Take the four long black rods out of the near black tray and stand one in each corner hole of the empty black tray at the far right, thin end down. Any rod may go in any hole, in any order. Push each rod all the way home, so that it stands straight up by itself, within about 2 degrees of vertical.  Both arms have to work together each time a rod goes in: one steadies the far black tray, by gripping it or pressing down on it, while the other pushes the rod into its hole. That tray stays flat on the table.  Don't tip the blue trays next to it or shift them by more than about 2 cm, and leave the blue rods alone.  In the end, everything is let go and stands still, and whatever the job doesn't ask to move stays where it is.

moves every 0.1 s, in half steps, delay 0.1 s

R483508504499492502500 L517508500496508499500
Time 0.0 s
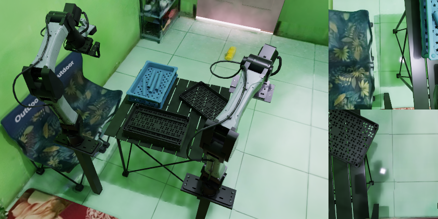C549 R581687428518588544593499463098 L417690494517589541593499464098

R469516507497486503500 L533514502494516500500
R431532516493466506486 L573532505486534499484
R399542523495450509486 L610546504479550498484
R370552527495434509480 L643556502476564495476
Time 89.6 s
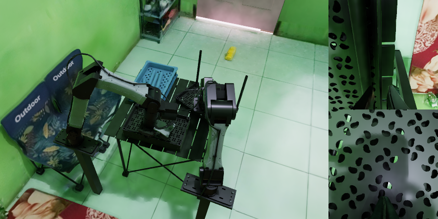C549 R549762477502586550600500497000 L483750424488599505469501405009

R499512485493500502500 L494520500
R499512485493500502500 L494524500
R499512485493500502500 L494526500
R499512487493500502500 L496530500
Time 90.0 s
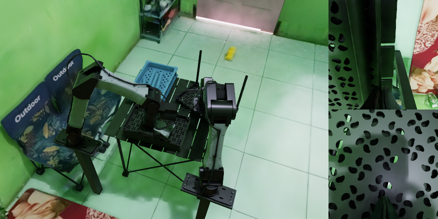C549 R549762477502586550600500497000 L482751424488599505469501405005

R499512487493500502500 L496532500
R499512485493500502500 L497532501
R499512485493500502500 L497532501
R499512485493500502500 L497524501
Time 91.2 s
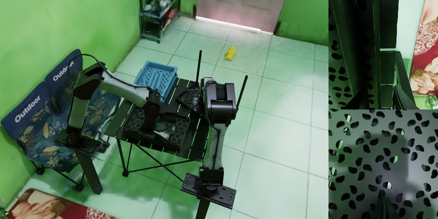C549 R549762477502586550600500497000 L482754424488599505469501405030

R499512485493500502500 L496502500500500504509
R499512485493500502500 L496484500500500504505
R499512485493500502500 L496466500
R499512487493500502500 L503440503
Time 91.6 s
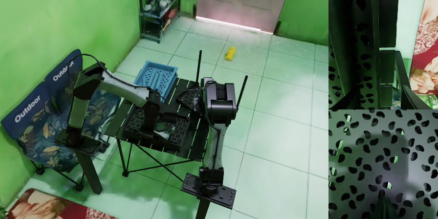C549 R549762477502586550600500497000 L482753424486599505469500405039

R499512485493500502500 L513420505500502504500
R499512485493500502500 L532440517503502510493
R499512485493500502500 L544472530504500517492
R499512487493500502500 L536510535506500524495
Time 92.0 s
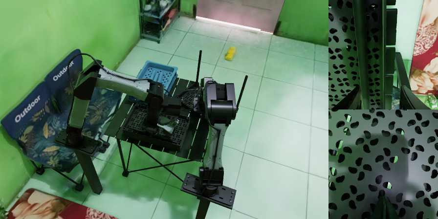C549 R549762477502586550600500497000 L490741424490599505469501405032

R499512485493500502500 L520530538507500526500
R499512485493500502500 L498520532505502521500
R499512485493500502500 L493504523506502513500
R499512485493500502500 L491498518505504508500
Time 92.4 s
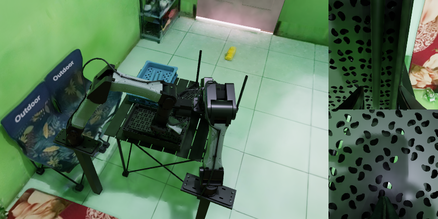C549 R549762477502586550600500497000 L494745426482598505470499405032

R499512485493500502500 L493500517503502508500
R499512485493500502500 L495500518504502506500
R499512485493500502500 L496502516504502506500
R499512487493500502500 L496504516502502505500
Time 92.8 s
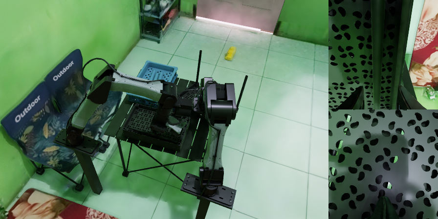C549 R549762477502586550600500497000 L493745427481598506469500405032

R499512487493500502500 L496506511
R499512485493500502500 L497504507
R499512485493500502500
R499512485493500502500
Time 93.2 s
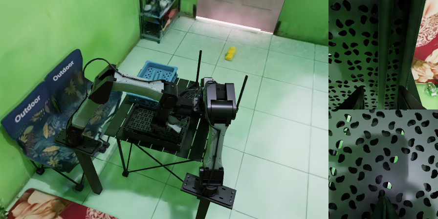C549 R549762477502586550600500497000 L492745429478597507468499405032

R499512485493500502500
R499512485493500502500
R499512487493500502500
R499512485493500502500 L501518498500502500494
R499512485493500502500 L498536499501506498494
R499512485493500502500 L498550499501506498500
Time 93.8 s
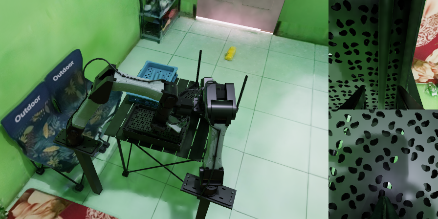C549 R549762477502586550600500497000 L493746429479597507468500405027

R499512485493500502500 L497560501502506501500
R499512485493500502500 L504550500
R499512485493500502500 L507546498
R499512487493500502500 L503530497
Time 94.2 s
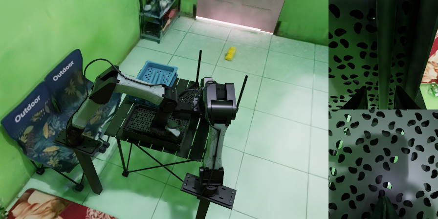C549 R549762477502586550600500497000 L492753429478597508466500406027

R499512485493500502500 L503518497
R499512485493500502500 L501510496
R499512485493500502500 L499510497
R499512485493500502500 L499508497
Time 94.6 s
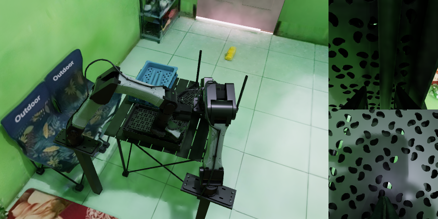C549 R549762477502586550600500497000 L492754429478597508466500406027

R499512487493500502500 L499508497
R499512487493500502500 L499508497
R499512485493500502500 L497508497
R501512486493500502500 L497506497
R499512485493500502500
R499512487493500502500
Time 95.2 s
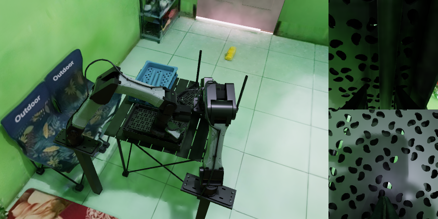C549 R549762477502586550600500497000 L492755429478597508466500406027

R499512487493500502500
R499512485493500502500
R499512485493500502500
R499512487493500502500
R499512487493500502500 L500500500500500500474
R499512485493500502500 L500500500500500500474
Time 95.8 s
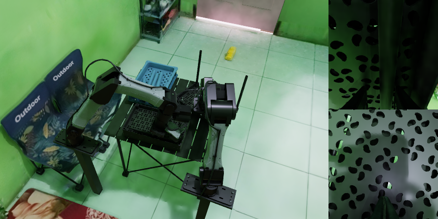C549 R549762477502586550600500497000 L492755429479597508466500406010

R499512485493500502500 L500500500500500500490
R499512485493500502500 L500500500498500499491
R499512485493500502500 L500500500498500499491
R499512485493500502500
R499512485493500502500
R499512485493500502500 L499482497
R499512485493500502500 L499466497
R499512487493500502500 L500438500
R499512487493500502500 L500410500
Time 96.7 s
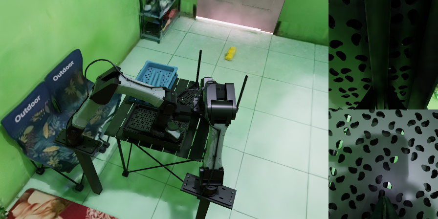C549 R549762477502586550600500497000 L491754429477597508465500406010

R499512485493500502500 L505392515500488489491
R499512485493500502500 L500386528500474483491
R499512485493500502500 L498388549498456471491
R499512485493500502500 L506386567494440459491
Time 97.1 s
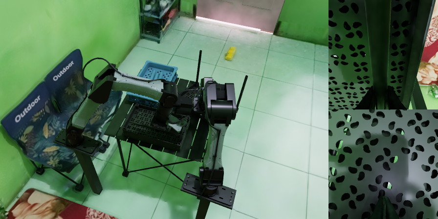C549 R549762477502586550600500497000 L493742432482598507472502404011

R499512485493500502500 L524394571490432449491
R499512487493500502500 L539404566485430445491
R499512485493500502500 L562418562481434439491
R499512485493500502500 L579426563478438436491
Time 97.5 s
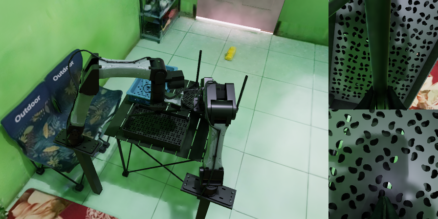C549 R549762477502586550600500497000 L496729445504600501506501400011

R499512485493500502500 L600422573474444428491
R499512485493500502500 L618414584475450420491
R499512485493500502500 L631406598481460416491
R499512485493500502500 L640398608487468411491
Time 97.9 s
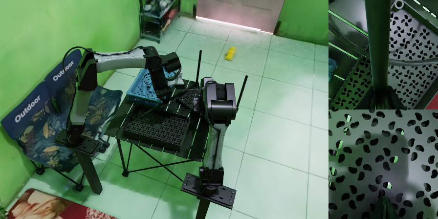C549 R549762477502586550600500497000 L507725459532595496531485406011

R499512485493500502500 L642402621499478414491
R499512485493500502500 L639416633510484418491
R499512485493500502500 L616442644525488435491
R499512485493500502500 L595452648535488447491
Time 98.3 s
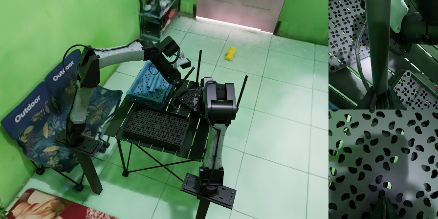C549 R549762477502586550600500497000 L522718478561579504537476410011

R499512485493500502500 L568460629541488460491
R499512485493500502500 L550466614544488470491
R499514485493500502500 L535480582537492476491
R499512485493500502500 L526504560529494481491
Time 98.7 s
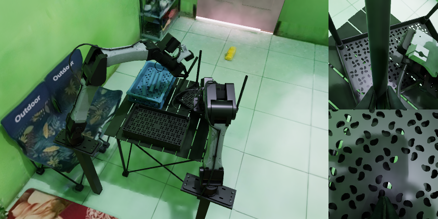C549 R549762477502586550600500497000 L528718493569570518539485409011

R499512485493500502500 L519522540518496486491
R499512487493500502500 L518520531513496488491
R499512487493500502500 L521496528514498486491
R499512485493500502500 L521482528512498485491
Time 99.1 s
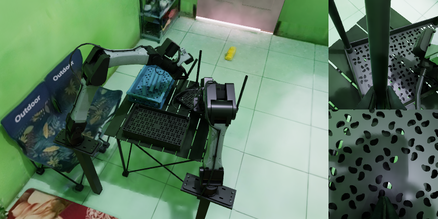C549 R549762477502586550600500497000 L528726495568570521540489409011

R499512485493500502500 L518476524511498487491
R499512485493500502500 L517478522509498488491
R499512487493500502500 L515480521509498488491
R499512485493500502500 L514480520508500490491
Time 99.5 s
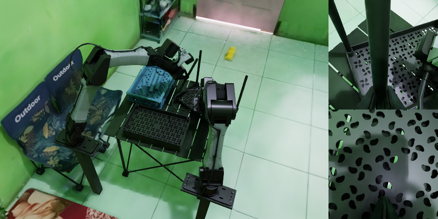C549 R549762477502586550600500497000 L529725496570568523540489409011

R499512485493500502500 L512482518507500492491
R499512485493500502500 L508488514505500493491
R499512485493500502500 L508488507
R499512485493500502500 L506486502
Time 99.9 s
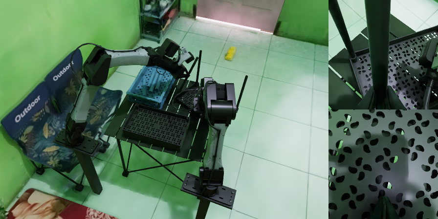C549 R549762477502586550600500497000 L530724498571566525540491409011

R499512485493500502500 L504490500
R499512485493500502500 L503492499
R499512485493500502500 L501494498
R499512485493500502500 L501494498
R499512487493500502500 L501494498
R499512487493500502500 L501494498
R499512485493500502500 L501494498
R499512485493500502500 L501494498
R499512485493500502500 L501494498
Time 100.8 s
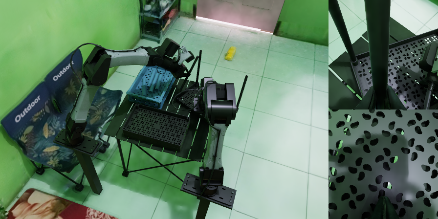C549 R549762477502586550600500497000 L531723498572565525540491409011

R499512485493500502500
R499512485493500502500
R499512485493500502500
R499512485493500502500
R499512487493500502500 L498506499499500502491
R499512487493500502500 L498514499
R499512485493500502500 L500522500496500505491
R499512485493500502500 L499532502495500507491
R499512485493500502500 L501538503495500507491
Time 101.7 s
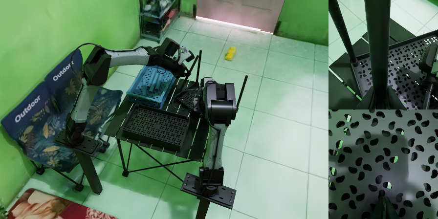C549 R549762477502586550600500497000 L531723499572565525540491409011

R499512485493500502500 L501546503495500509491
R499512485493500502500 L501542503495500509491
R499512485493500502500 L503532503495500507491
R499512485493500502500 L501522503
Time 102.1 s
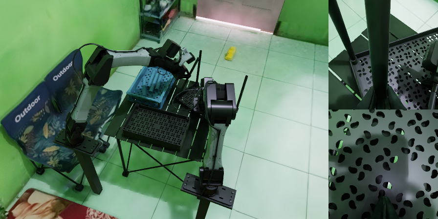C549 R549762477502586550600500497000 L532727499571566524540490409010

R499512485493500502500 L499518502
R499512485493500502500 L498520499
R499512485493500502500 L498522499
R499512485493500502500 L498522499
R499512485493500502500 L498520499
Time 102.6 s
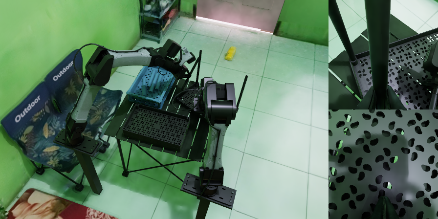C549 R549762477502586550600500497000 L532727499571567524540490409010

R499512485493500502500 L498514499
R499512485493500502500 L496514499
R499512485493500502500 L496514499
R499512485493500502500 L496514499
R499512487493500502500 L496514499
R499512487493500502500 L496514499
R499512485493500502500 L496512499
R499512485493500502500 L496512499
R499512485493500502500 L496512499
R499512485493500502500 L496512499
R499512485493500502500 L496512499
R499512487493500502500 L496512499
R499512487493500502500 L496512499
R499512485493500502500 L497510497
R499512485493502502500 L497510497
R499512485493500502500 L497510497
R499512485493500502500 L496510499
R499512485493500502500 L497510497
R499512485493500502500 L497510497
R499512485493500502500 L496510499
R499514485493500502500 L497510497
R499512485493500502500 L497502497
R499512485493500502500 L496496499499500502491
R499512485493500502500 L494490498501500496491
R499512485493500502500 L493484497503500493491
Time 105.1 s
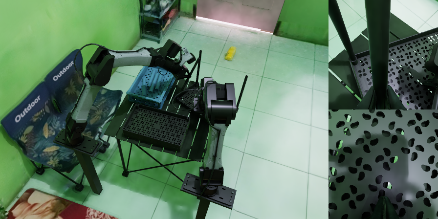C549 R549762477502586550600500497000 L532728500571567524540491409011

R499512485493500502500 L493480497504498491491
R499512485493500502500 L493472495504498491491
R499512487493500502500 L494474498503498493491
R499512485493500502500 L494476498
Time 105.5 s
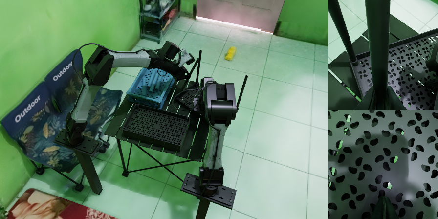C549 R549762477502586550600500497000 L531728499573564525540491409010

R499512485493500502500 L496476499
R499512485493500502500 L496476499
R499512485493500502500 L496476499
R499512487493500502500 L496476499
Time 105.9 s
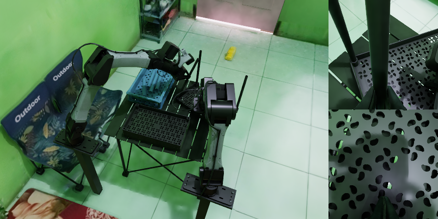C549 R549762477502586550600500497000 L531728499573564526540491409010

R499512485493500502500 L496478499
R499512485493500502500 L498478499
R499514485493500502500 L498478499
R499512485493500502500 L498478499
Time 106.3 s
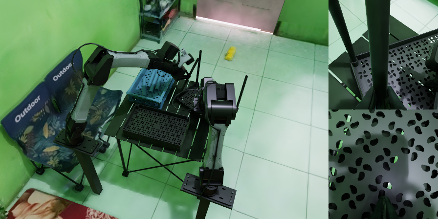C549 R549762477502586550600500497000 L531728499573563526540491409011

R499512485493500502500 L498480499
R499512485493500502500 L498480499
R499512485493500502500 L498480499
R499514485491500501500 L498480499
R501512487493502502500 L500480500
R501512487494502500500 L502480501
